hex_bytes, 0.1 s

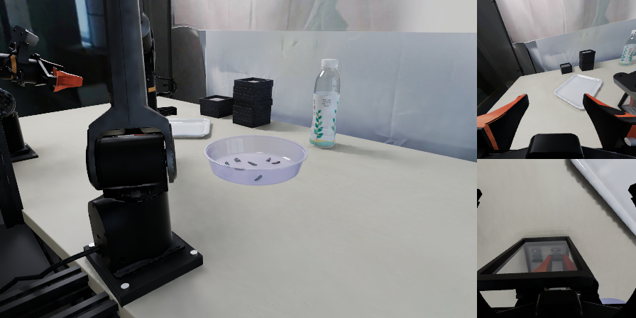R -219 259 772, -3 100 4, 72 -1 69, 21. L -444 112 896, 63 21 74, 72 17 -67, 100. Camera 289, 0 36 93, 100 0 0

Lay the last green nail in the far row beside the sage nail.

8067FE7FF800800800D2D800800800800800800000
